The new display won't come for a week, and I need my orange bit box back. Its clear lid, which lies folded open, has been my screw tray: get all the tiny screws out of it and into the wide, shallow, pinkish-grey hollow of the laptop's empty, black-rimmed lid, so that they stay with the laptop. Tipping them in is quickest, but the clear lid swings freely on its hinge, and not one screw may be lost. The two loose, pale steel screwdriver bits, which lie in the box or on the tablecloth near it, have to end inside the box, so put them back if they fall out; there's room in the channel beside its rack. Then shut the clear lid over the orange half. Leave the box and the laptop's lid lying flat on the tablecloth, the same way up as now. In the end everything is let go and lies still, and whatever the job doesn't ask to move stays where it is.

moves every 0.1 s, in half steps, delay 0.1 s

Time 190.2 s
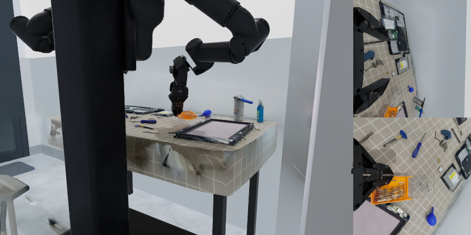C510 R502548534493590543598499519004e557471448 L427501600562557554567499425109e364465485

R533504411498534501497
R533504415498534501497
R527506416497534502497
R527506424497534502497
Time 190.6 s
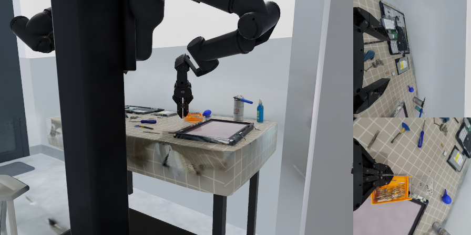C510 R511548517505590544600499491004e559460432 L427501600562557554567499425109e364465485

R524504423497532502497
R523496428492532502497
R517490431487530505497
R513474448479526512497
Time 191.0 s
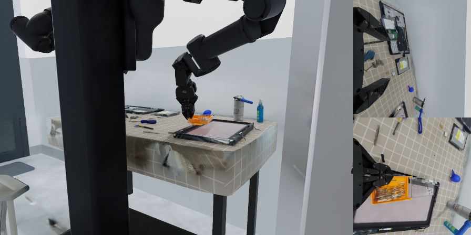C510 R516546504513592538595500467004e561450426 L427501600562557554567499425109e364465485

R518462459474522515497
R513452487478520518497
R505452497482520520497
R502454503486518520497
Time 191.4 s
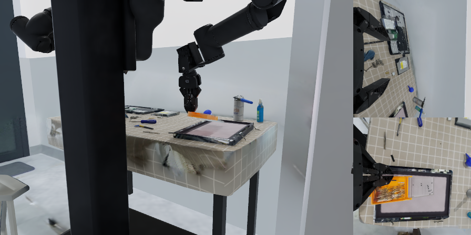C510 R516538497503598518587507452004e566441427 L427501600562557554567499425109e364465485

R505458501486518520497
R507462500490516518497
R510466501495516515497
R508470498498516515497
